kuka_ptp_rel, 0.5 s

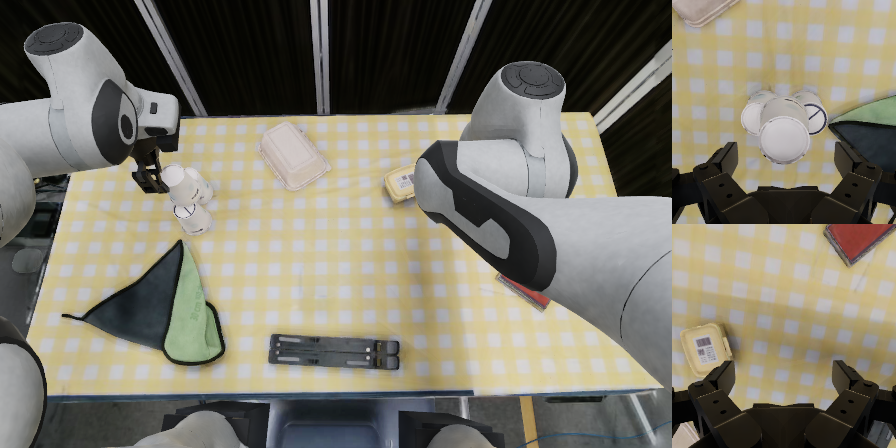R joints 5 -6 0 -140 -1 134 36, 466 -217 200, -1 -1 -100, -97 -23 1, 85. L joints 5 4 6 -130 -1 134 50, 517 353 194, 1 0 -100, -99 -12 -1, 85. Camera 143 -7 879, 37 2 -93, 5 -100 0

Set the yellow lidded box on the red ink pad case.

R: PTP_REL {A1 0.88, A2 25.15, A3 1.05, A4 19.56, A5 -0.29, A6 5.69, A7 -9.16}
L: PTP_REL {A1 2.57, A2 -15.29, A3 2.31, A4 -11.90, A5 2.88, A6 -3.34, A7 2.77}
L: GRIP(85.0)
